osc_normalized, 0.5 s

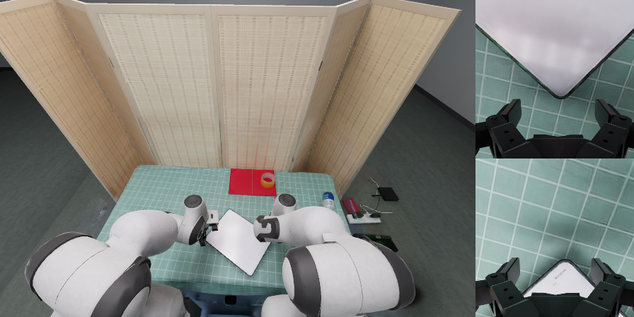R 360 -217 87, 2 1 -100, -97 -24 -2, 78. L 319 144 95, 0 -1 -100, -98 -20 0, 79. Camera -61 -51 1063, 69 4 -72, 7 -100 0

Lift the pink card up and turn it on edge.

[0.370, -0.115, -0.032, -0.001, -0.006, 0.007, -0.84, 0.061, -0.165, 0.311, -0.002, 0.004, -0.152, -0.87]
